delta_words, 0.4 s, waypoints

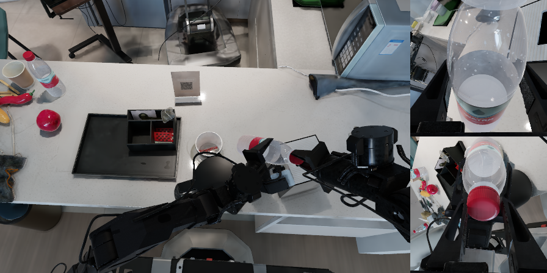R 213 546 209, -43 72 54, 53 69 -49, 32. L 176 611 255, 65 20 73, 45 68 -58, 60. Camera 855, 0 90 44, 100 0 0

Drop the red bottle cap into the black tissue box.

R right 1 down 1 away 1 tipaway 21 ccw 36 tipright 27 close 32 L right 1 up 1 near 2 cw 1 close 41
